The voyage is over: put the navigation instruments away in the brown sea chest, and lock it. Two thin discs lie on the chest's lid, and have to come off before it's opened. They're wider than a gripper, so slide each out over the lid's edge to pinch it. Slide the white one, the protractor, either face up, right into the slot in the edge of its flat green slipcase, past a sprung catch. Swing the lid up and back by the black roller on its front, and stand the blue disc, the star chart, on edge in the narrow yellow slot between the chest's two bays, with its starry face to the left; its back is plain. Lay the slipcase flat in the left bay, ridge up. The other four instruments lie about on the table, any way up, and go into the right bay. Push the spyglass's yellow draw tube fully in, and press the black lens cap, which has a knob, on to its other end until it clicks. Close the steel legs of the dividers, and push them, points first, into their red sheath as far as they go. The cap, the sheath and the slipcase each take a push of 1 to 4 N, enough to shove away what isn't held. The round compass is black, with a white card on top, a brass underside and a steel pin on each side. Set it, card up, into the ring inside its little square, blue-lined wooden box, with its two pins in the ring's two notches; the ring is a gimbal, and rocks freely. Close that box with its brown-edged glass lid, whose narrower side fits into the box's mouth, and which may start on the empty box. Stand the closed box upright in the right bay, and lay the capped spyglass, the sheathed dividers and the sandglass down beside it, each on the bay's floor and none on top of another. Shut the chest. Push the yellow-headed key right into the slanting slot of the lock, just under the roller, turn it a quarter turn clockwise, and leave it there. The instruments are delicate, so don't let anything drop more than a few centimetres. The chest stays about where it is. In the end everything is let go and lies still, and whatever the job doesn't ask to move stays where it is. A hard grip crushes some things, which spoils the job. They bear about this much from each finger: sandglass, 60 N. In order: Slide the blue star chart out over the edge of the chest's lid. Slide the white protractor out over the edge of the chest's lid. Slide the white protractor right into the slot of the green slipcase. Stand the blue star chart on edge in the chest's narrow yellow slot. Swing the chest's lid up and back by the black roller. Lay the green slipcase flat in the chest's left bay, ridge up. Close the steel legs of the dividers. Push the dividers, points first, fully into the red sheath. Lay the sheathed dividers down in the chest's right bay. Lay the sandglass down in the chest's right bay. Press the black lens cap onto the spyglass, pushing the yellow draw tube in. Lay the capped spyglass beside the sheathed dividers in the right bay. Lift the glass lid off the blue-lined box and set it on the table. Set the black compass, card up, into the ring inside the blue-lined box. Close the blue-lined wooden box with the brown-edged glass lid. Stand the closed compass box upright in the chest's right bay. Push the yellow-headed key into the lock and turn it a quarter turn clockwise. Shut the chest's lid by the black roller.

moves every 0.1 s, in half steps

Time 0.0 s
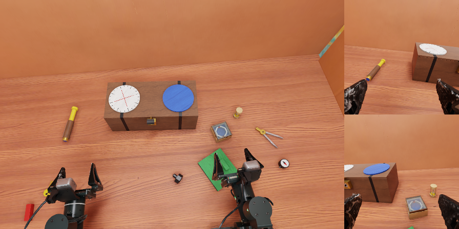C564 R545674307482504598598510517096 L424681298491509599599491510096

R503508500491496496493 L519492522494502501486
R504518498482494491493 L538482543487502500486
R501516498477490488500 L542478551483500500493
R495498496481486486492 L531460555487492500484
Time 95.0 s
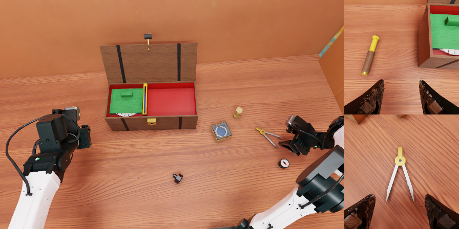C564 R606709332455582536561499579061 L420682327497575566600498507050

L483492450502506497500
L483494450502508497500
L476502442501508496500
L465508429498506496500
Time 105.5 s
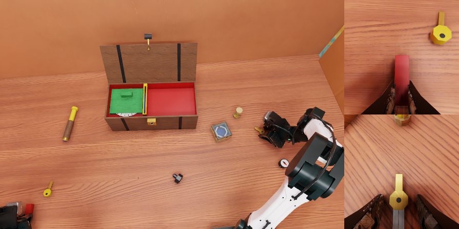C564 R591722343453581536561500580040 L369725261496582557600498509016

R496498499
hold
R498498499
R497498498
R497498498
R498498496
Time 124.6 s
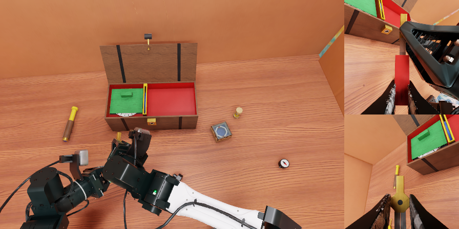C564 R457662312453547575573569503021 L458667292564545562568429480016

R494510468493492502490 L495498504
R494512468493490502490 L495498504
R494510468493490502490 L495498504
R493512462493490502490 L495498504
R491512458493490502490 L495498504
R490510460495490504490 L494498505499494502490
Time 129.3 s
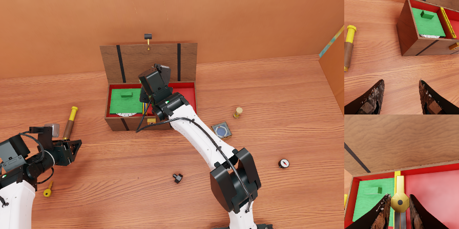C564 R479675368475568568594534501022 L417684317536565567592465484049

R519546549498492486490 L449542529497496518500
R511532526497492490490 L446544529497496518500
R498510509499492494490 L439546535499496522500
R492498504501492498490 L432556542498496523500
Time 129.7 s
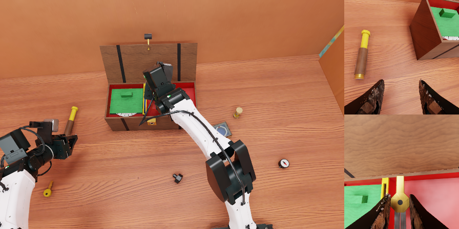C564 R483681374478571567596529501022 L408691325528568568596476485049

R493500502501494498490 L449548525495496516500
R494506501 L449548525497496518500
R494506501 L445550531498496519500
R494506501 L439560535497494520500
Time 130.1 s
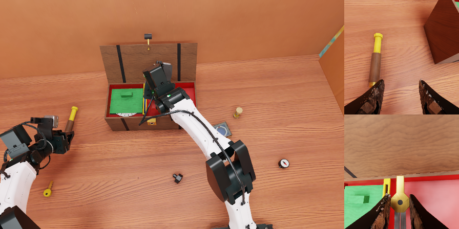C564 R482680374477570567596529503022 L402697331521569569598484486049

R497506500 L450554520494496515500
R499504502 L455546517495496514500
L457538518498496513500
L461540516498496513500
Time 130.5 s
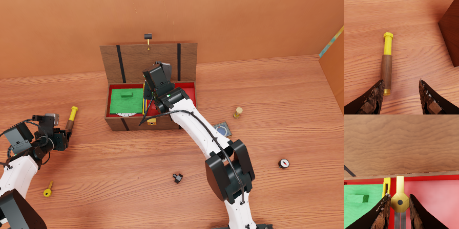C564 R482681374477571566596528504022 L395704336514571569599492488049

L466540509496496509500
L468534506496498509500
L472528504497498508500
L475526504498498506500
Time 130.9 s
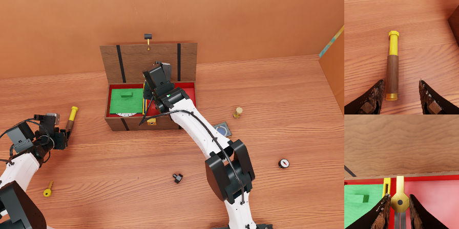C564 R482681374476571567596528504022 L392708338511571569599495488049

L475526504496498505500
L476526502496498505500
L475526504496498505500
L477522501496498505500
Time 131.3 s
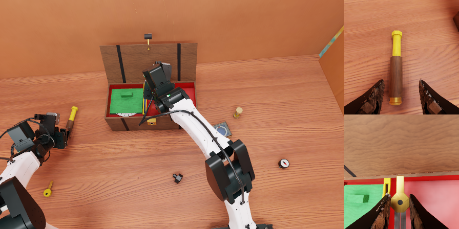C564 R482681374476571567596528504022 L391710339510572569599497489049

L482520497
L484516495
L486514495
L486514495
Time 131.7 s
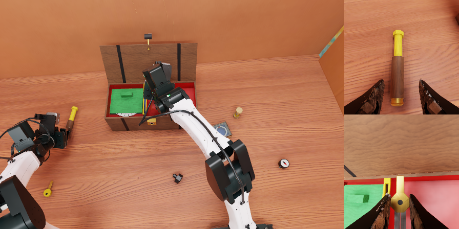C564 R482681374476571567596528504022 L390710340509572569599498489049

L486514495
L489512494
L494508498
hold
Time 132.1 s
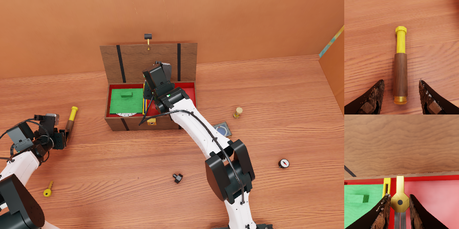C564 R482681374476571567596528504022 L389712339508573568599498489049

hold
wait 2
R501524498497500498490
R503546500494500495490
R503546500494500495490
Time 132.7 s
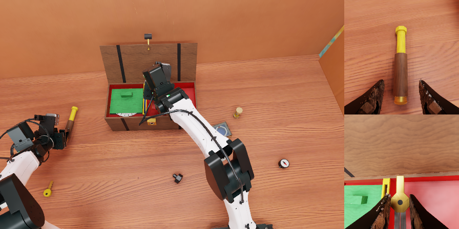C564 R482683375477571566596528504022 L389712339508573568599498489049

R505556496490502493490
R506556495490502493490
R506554495490502493490
R506542495492502494490
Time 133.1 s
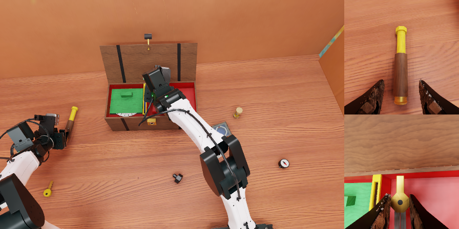C564 R482690375479575563597526502022 L389712339508573568599499489049

R509536494494502495490
R509530494494502495490
R509532494494502495490
R506536495494502495490
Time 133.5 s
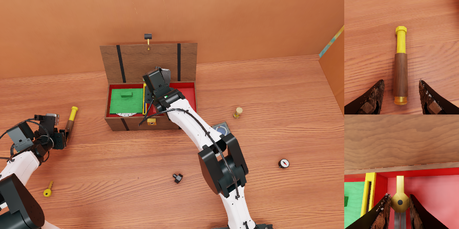C564 R482693375480576562597525502022 L389712339508573568599499489049

R506534495494500495490
R508532493494502495490
R506530495494502495490
R506524495495500496490
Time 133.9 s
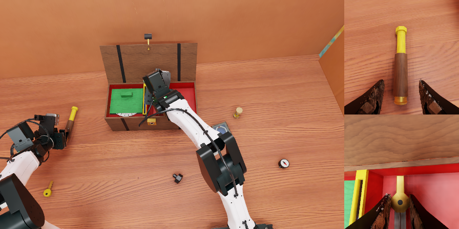C564 R482697375481577560597523501022 L389712339508573568599499489049

R506518495
R506510495
R505508494
R503508492
R503508492
R502508494
R503508492
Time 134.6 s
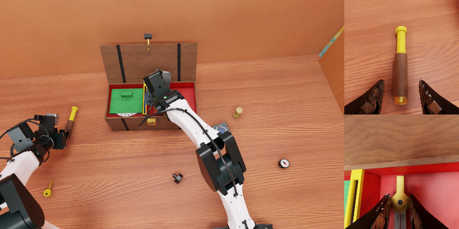C564 R483698375481578560597523501022 L389712339508573568599499489049

R502508494
R504506495
hold
hold
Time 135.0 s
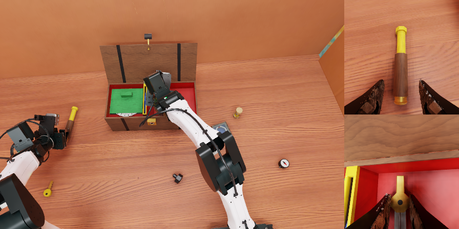C564 R483699375482579559597522501022 L389712339508573568599499489049

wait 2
R500498500501500498514
R500498500501500498510
R500498500500500500508
hold
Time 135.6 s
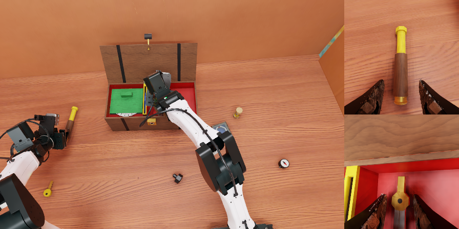C564 R483699375482579559598522501031 L389712339508573568599499489049

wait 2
R500460500508502503500
R497424500514502508500
R498408499516502509500
R497396500519502512500
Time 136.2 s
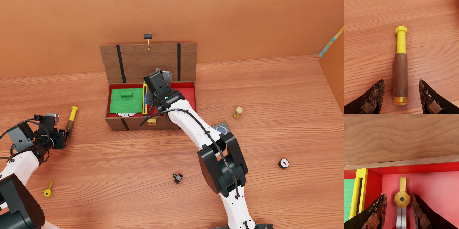C564 R483694375480576562597524502031 L389712339508573568599499489049

R509402492512506514500
R522420481505510516500
R543436465494516521500
R559444457485522526500
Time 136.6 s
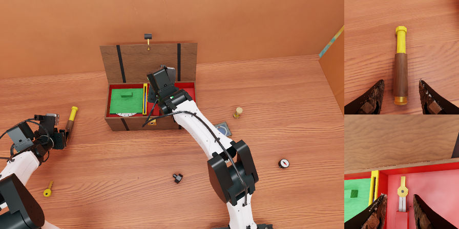C564 R488685371480575562596528498031 L389712339508573568599499489049

R555450463487522528500
R552450464486524532500
R554458458481526536500
R541466465485522531500
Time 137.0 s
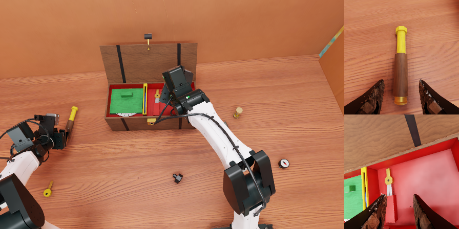C564 R497681365479579558592536485031 L389712339508573568599499489049

R545466469485524534506
R552472464480526537506
R564476461473530540505
R565474466475532541500
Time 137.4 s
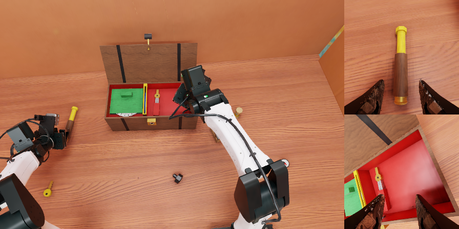C564 R510679359477583551582545464038 L389712339508573568599499489049

R561476468476532542500
R557482467475530544500
R557486470475530544505
R556486472475530544505
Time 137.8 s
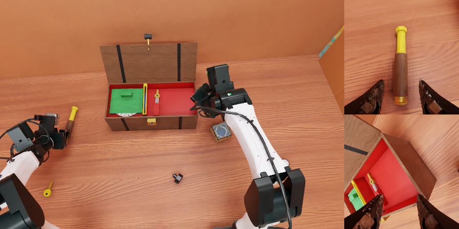C564 R522679356472585545568551447041 L389712339508573568599499489049

R555488473475530544500
R552490477475530544500
R553492479476530542500
R552494481476528542500
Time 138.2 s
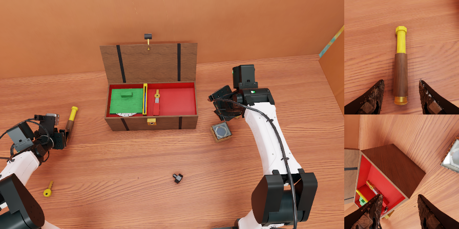C564 R536680351464585538545551427043 L389712339508573568599499489049

R551498485476528542506
R551504488475528541506
R551512495473528543505
R552518504473530543500
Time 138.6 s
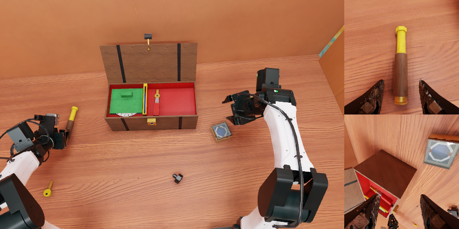C564 R548683347455584531523545413050 L389712339508573568599499489049

R554514515475530541500
R554510518477530541500
R555512523480530540500
R556516522479530539500
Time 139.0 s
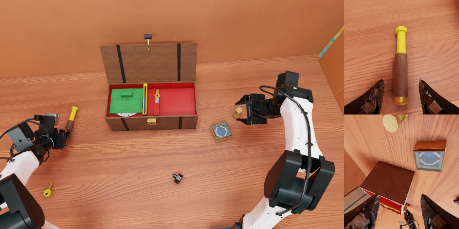C564 R559687348446579528500533406050 L389712339508573568599499489049

R555522526477532541500
R556526529477532541500
R552530534479530539500
R545528536482528534500
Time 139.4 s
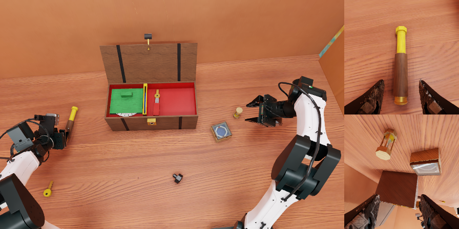C564 R569693349438574526483519403050 L389712339508573568599499489049

R535524536486524529500
R528518533488520526500
R522514531491518523500
R519512529493516520500
